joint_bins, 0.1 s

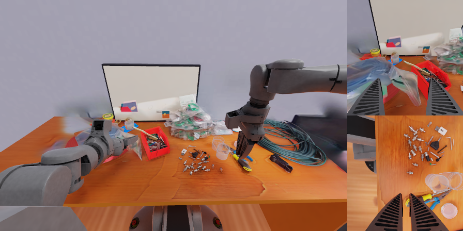R joints 14 -68 -104 -124 8 -55 78, 191 -268 130, 0 0 -100, 100 0 0, 18. L joints 104 1 -5 -160 -3 79 -3, 252 247 171, 88 -1 -48, 0 -100 1, 119. Base. Camera -240 24 575, 86 -1 -50, -1 -100 1

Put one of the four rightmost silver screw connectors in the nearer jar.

128 128 128 128 128 128 128 39 128 128 128 128 128 128 128 253 132 129 128
